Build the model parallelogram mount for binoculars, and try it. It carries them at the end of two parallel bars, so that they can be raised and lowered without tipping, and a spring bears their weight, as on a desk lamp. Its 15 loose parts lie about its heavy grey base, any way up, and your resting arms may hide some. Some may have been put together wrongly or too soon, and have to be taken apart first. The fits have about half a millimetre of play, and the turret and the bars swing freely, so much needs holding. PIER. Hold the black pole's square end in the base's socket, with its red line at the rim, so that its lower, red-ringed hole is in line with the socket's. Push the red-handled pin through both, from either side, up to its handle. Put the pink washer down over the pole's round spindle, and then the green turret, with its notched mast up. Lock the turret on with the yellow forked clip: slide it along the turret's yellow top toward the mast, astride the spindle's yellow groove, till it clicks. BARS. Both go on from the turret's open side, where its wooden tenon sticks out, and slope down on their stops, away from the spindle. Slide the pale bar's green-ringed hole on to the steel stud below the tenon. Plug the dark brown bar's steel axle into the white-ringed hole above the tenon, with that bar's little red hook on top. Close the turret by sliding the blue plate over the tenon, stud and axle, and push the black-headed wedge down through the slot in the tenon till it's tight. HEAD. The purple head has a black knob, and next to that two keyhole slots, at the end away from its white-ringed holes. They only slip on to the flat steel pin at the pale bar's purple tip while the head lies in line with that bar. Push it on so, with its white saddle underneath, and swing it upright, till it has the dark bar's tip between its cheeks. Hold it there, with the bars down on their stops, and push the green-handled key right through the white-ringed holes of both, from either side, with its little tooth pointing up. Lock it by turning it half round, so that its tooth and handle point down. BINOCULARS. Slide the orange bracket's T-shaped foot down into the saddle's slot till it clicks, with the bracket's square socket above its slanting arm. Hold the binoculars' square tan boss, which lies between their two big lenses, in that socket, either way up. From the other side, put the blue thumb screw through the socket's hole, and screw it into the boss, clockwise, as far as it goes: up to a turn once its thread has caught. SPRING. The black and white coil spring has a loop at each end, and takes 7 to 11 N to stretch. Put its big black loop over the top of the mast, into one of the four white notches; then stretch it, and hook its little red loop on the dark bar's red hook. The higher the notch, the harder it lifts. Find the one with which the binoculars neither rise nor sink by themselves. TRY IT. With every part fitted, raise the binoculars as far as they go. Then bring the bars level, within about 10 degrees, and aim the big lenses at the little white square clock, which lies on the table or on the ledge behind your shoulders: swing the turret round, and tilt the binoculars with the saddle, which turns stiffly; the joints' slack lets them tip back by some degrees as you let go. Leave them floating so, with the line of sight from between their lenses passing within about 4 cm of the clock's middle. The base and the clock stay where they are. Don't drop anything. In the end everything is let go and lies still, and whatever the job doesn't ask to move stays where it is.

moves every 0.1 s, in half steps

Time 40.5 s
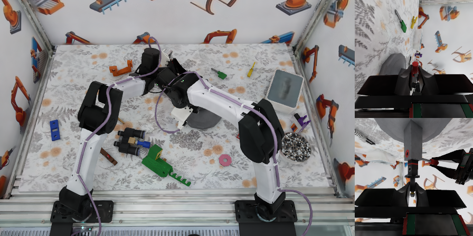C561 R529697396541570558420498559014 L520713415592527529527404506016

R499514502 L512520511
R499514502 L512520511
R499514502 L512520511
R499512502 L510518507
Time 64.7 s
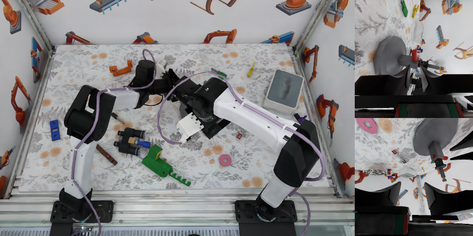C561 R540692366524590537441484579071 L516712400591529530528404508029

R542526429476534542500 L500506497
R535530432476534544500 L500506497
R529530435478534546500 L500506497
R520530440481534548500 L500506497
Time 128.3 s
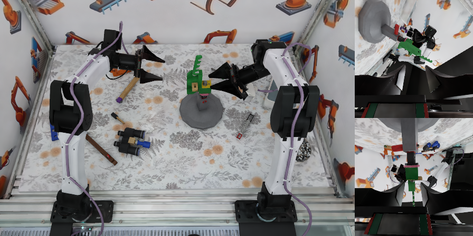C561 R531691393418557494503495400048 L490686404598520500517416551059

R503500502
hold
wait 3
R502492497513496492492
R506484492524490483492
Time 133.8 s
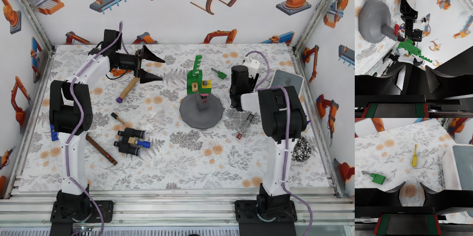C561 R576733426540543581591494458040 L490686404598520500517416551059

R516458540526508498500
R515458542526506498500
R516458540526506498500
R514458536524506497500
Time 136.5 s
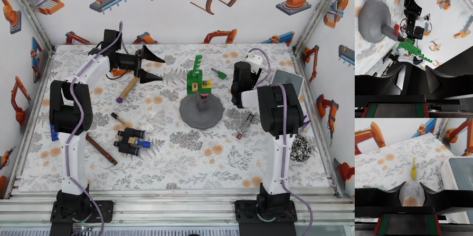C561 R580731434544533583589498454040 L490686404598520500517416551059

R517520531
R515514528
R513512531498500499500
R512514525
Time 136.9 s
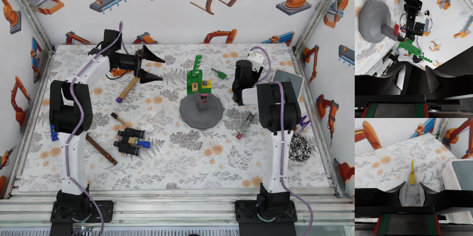C561 R583733439546533583588497452040 L490686404598520500517416551059

R507514522
R506516516
R504516515
R505516513494496501500
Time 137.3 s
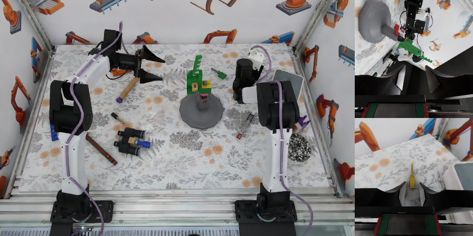C561 R585734441547532583587497452040 L490686404598520500517416551059

R504516515494496501500
R502518514494496501500
R500518510494496501500
R498516503493496500500
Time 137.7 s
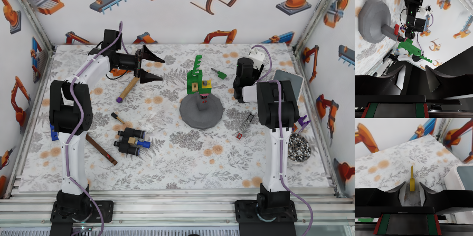C561 R586735443547532583587498451040 L490686404598520500517416551059

R497514500493496500500
R497514500493496500500
R497514500493496500500
R497514500493496500500
R498514499493496500500
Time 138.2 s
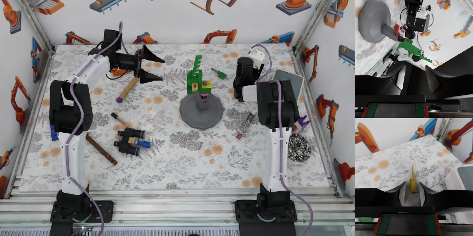C561 R586735444546532583588498452040 L490686404598520500517416551059

R500514497494496501500
R500514497
R499512494
R499512494
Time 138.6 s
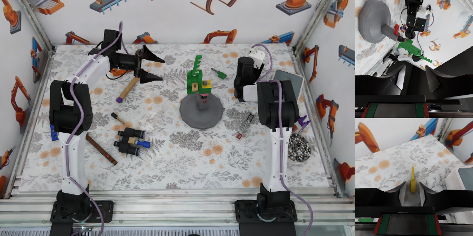C561 R586735444545532583588498453040 L490686404598520500517416551059

R499512494
R499512494
R497512491
R495512487
R495512487
R496512485
R496512485
R495512487
R495512487
R496512485
R495512487
R496512488
R497510491
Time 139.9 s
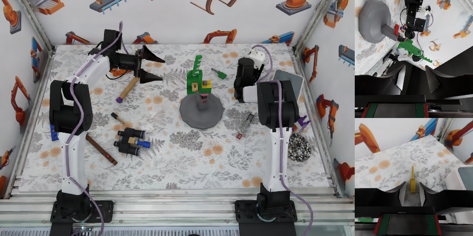C561 R586735444545531584588499453040 L490686404598520500517416551059

R498508489
R500508490
R499508492
R501508496
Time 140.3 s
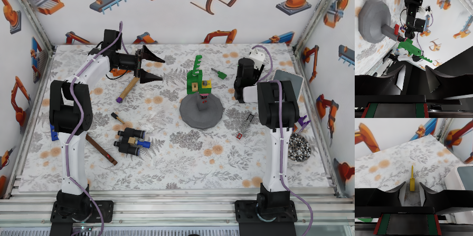C561 R586735443545531583588498453040 L490686404598520500517416551059

R501508496
R502508494
R501508496
R501508496
R501508496
R501508496
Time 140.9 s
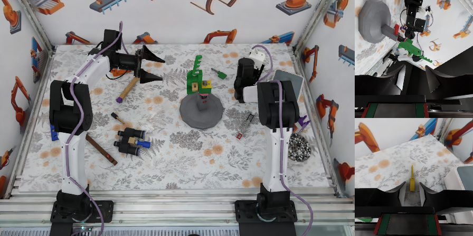C561 R586735443545532583588498453040 L490686404598520500517416551059

R501508496
R501508496
R500508497
R500508497498500499460
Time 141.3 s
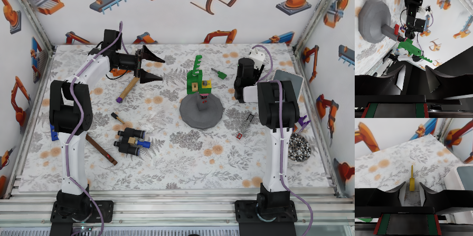C561 R585735443545532583588498453030 L490686404598520500517416551059

R501508498498500499460
R505508496497502498480
R501506498498500499487
R501506498498500499487
R501506498498500499487
R501506498
R501506498
R501506498
R501506498
R501506498
R501506498
R501506498
R501506498
R501504498
R501506498
R501506498
R501504498
R501504498
R501494498 L511496491513500509500
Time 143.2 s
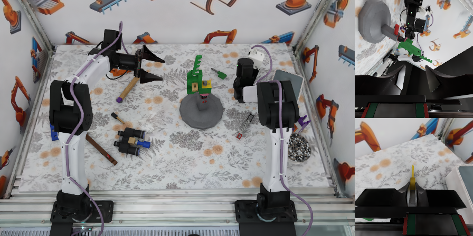C561 R585735443544532584589498453014 L490686404598520500517416551059

R501484498 L523494482525498520500
R501472498 L531490473537496528500
R501462498 L538478463544496531500
R492442487496486492490 L539468459550496533500
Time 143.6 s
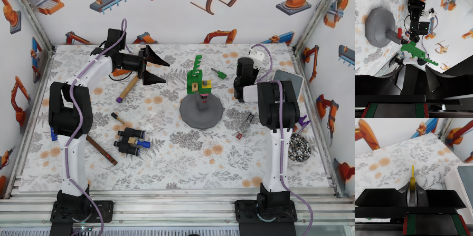C561 R585735442545535583589496454014 L494686401595531505526412540059

R482422480498472486490 L535472464550494533500
R474404474500460483490 L531482470551494535500
R470388484507452480490 L528490473551492535500
R469374495515448481490 L529490476551492535500
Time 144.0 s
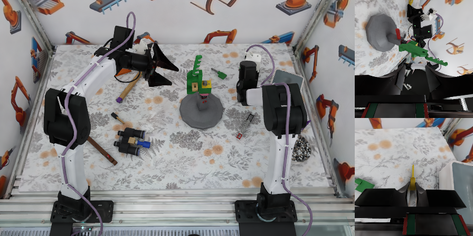C561 R583734431534545583594481472014 L500683395589543513540411521059

R471362504523446482490 L527488475552492534500
R470350511533446481490 L528482481555492533500
R478352528540460489490 L516482491544494524500
R482352546547474496490 L504484505533494516500
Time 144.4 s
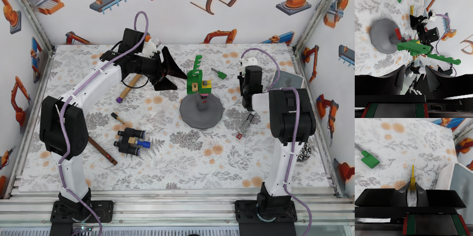C561 R580734424518551584596472496014 L505683389583551521552414505059

R488352560550486501490 L495488514523494509500
R489354561551492504490 L492490514518494505500
R489354561551494507490 L495486511515496503500
R489352561551496507490 L494484508516496501500
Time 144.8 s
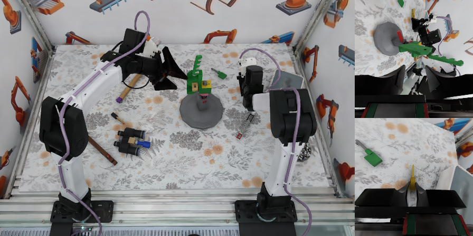C561 R579733424515551585596471501014 L505684390581553524554416503059

R493356559551498507490 L497482505514498500500
R492354543548486497490 L509478494524498507500
R489368526544472489490 L522478486533498516500
R486388510540462481490 L533484477540496523500
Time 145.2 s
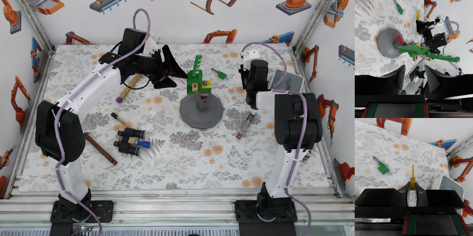C561 R578719426508541591595470505014 L506680389578553532558419494059

R483416493534456475490 L539486471542498527500
R480434486529454472490 L535492478544494528500
R478436487531452470490 L529496486544490528500
R476430488536452469490 L526498487545488529500
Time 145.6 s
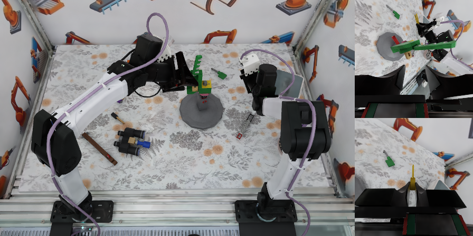C561 R576715421492538592588460525014 L513678382572555543568430476059

R475426490541452470490 L527494489545488529500
R474428489542452468490 L528488491548488529500
R473430486545452468490 L515490503535488520500
R471430485545452468490 L501494513522488513500
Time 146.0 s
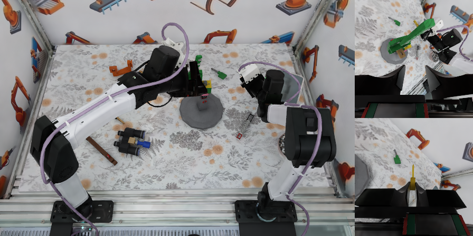C561 R574712416474532591575447540014 L519677377565554554576445464059

R470430484547452467490 L493498520511490505500
R470430484549452468490 L492500519508492503500
R468432480552454468490 L496500512504494501500
R466436479552454468490 L498500510
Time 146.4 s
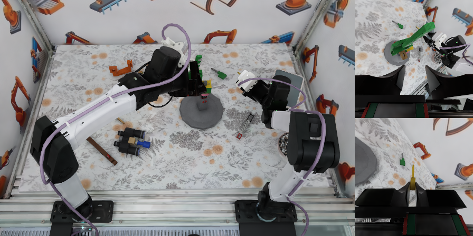C561 R570709411458526587557434548014 L518677379562553558578448465059

R464436478555456467490 L500498507
R463434476555456467490 L499498504
R462434474556458468490
R461436473558458470490
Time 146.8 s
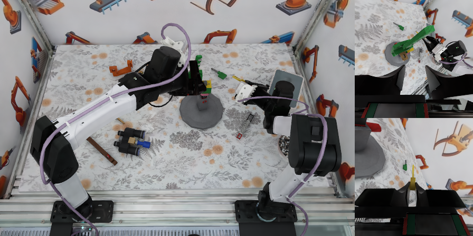C561 R566706406443519580538420547014 L518677380561553559578448465059

R457438470558458470490
R456442469558458470490
R452442467558460472490
R451442466560462474490
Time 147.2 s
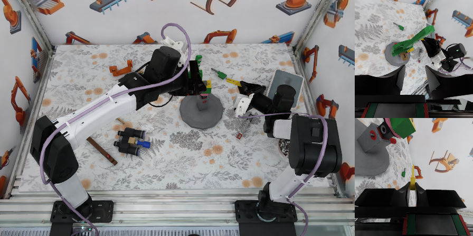C561 R559702402430513570520409537014 L518677380561553559578448465059

R451444466559464475490
R454446468555466477490
R456450472550472481490
R461456475545476485490
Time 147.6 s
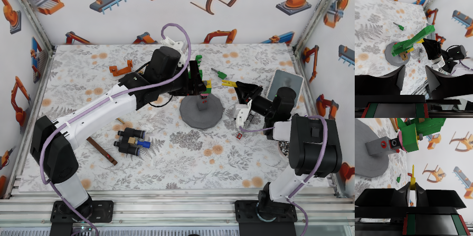C561 R555698398421508561508403523014 L518677380561553559578448465059

R466460479539480486490
R467464482534484490490
R468468483531486490490
R470470484530486492490
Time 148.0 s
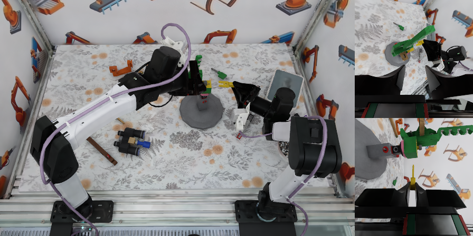C561 R551696396417506556502401514014 L518677380561553559578448465059

R473472483529486493490
R474472484527488492490
R478476487523492494490
R482480490519494497490
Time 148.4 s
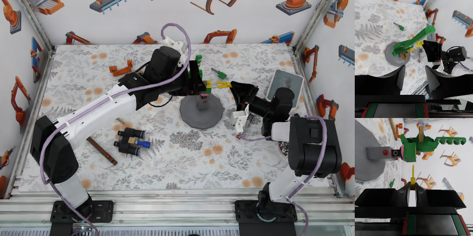C561 R549695395415505553499400509014 L518677380561553559578448465059

R486484492517496497490
R489482495516496499490
R489484495516496499490
R489484495516496499490
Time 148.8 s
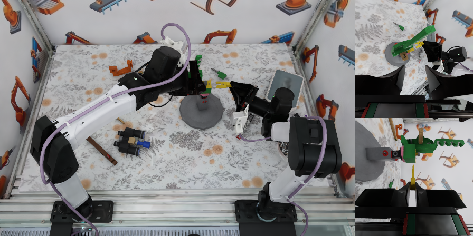C561 R549694394415505552499400507014 L518677380561553559578448465059

R491486496513498499490
R494490498510498500490
R497494500507500500490
hold
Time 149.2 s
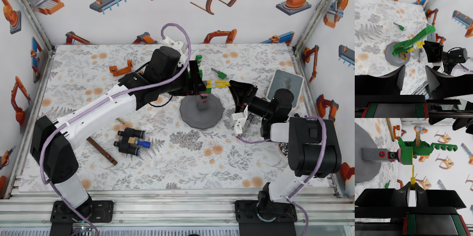C561 R548691394414502551498400501014 L518677380561553559578448465059

R502504501
R500508503
R500510503
R502510501
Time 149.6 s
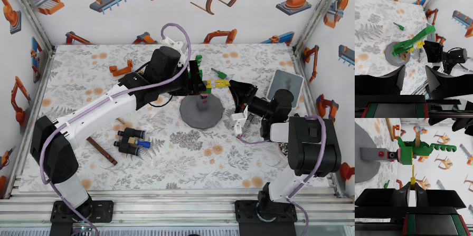C561 R547692394414501551498400500014 L518677380561553559578448465059

R502506501
R502504501
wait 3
R498502503498500499490
R492502504497498498490
R487502505498496496490
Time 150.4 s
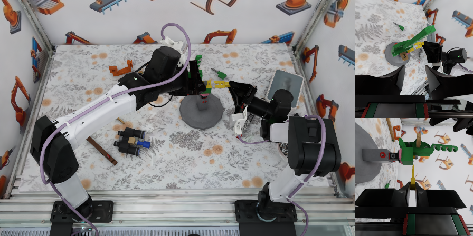C561 R547693393414502550498400501014 L518677380561553559578448465059

R484500509498496496490
R489494509
R495488511
R499486512505500496490
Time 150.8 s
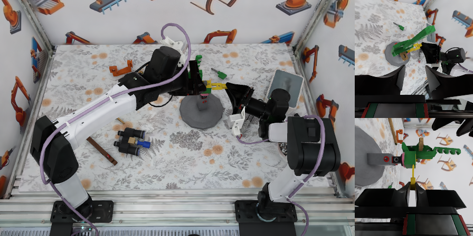C561 R545694393413504548498400504014 L518677380561553559578448465059

R502484511507500497490
R502482511507500497490
R502482511507500497490
R502486511507500497490
